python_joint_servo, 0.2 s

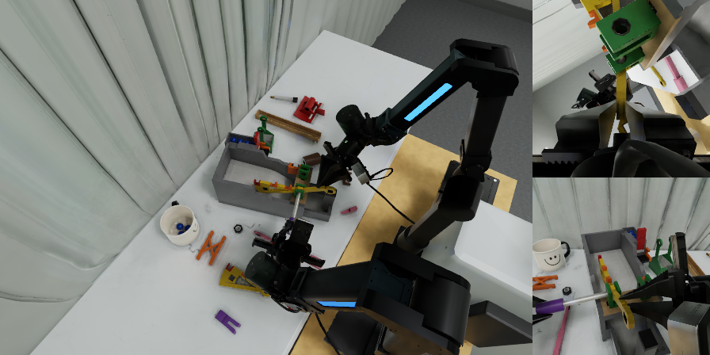R joints 17 108 40 34 -60 -95, 310 9 159, 10 96 -26, -49 -18 -85, 12. L joints 6 97 30 12 56 68, 315 151 123, 41 -78 -47, 91 33 26, 20. Camera 192 420 874, 30 -42 -86, -83 -56 -1
right.servo_j([0.292, 1.881, 0.690, 0.591, -1.045, -1.654])
right.gripper.move(0.012)
left.servo_j([0.101, 1.695, 0.526, 0.217, 0.977, 1.185])
left.gripper.move(0.020)

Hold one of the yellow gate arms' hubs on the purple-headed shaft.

right.gripper.move(0.000)
left.servo_j([0.077, 1.702, 0.526, 0.253, 0.954, 1.150])
left.gripper.move(0.000)
